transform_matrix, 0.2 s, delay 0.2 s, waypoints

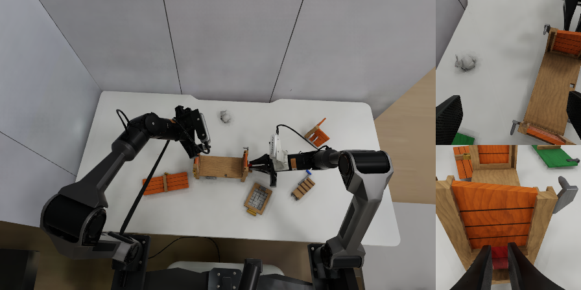R 297 -86 82, 3 91 -41, 100 -3 2, 13. L 342 95 237, 32 -57 -76, -93 -34 -14, 92. Camera -32 36 968, 42 1 -91, 4 -100 1
right matrix: -0.003 0.999 0.034 0.297 0.410 -0.030 0.912 -0.086 0.912 0.016 -0.409 0.082; gripper: 0.013
left matrix: 0.177 -0.929 0.324 0.342 -0.749 -0.341 -0.568 0.095 0.639 -0.142 -0.756 0.237; gripper: 0.092

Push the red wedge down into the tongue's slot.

right matrix: -0.003 1.000 0.021 0.296 0.427 -0.018 0.904 -0.086 0.904 0.012 -0.427 0.076; gripper: 0.054
left matrix: 0.176 -0.929 0.325 0.342 -0.748 -0.341 -0.570 0.095 0.640 -0.143 -0.755 0.237
